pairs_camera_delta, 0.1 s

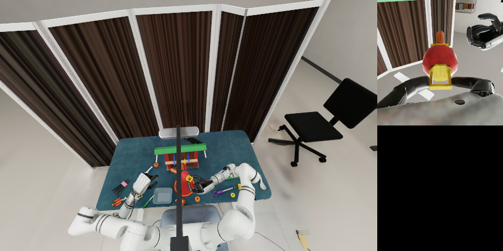R 13 321 872, -84 -51 19, -51 63 -58, 30, tips 2 102 111, -9 126 137, -14 82 80, -29 82 69, -48 84 66. L -196 339 911, 76 10 64, 31 -92 -23, 30, tips -4 96 113, 14 121 137, 14 82 76, 29 81 63, 47 85 58. Camera 1255, -4 -69 -73

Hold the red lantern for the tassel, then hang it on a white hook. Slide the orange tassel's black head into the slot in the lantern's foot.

R: position x=+12 y=-9 z=+8 rotation rx=-6.1 ry=+3.7 rz=-1.1 grip=-30 thumb thumb_x=+0 thumb_y=+0 thumb_z=+0 index index_x=+0 index_y=-1 index_z=+0 | L: position x=-13 y=+17 z=+29 rotation rx=-5.1 ry=-4.1 rz=-3.2 grip=+7 thumb thumb_x=+0 thumb_y=+0 thumb_z=-1 index index_x=+0 index_y=-1 index_z=+0 middle middle_x=+0 middle_y=+0 middle_z=+0
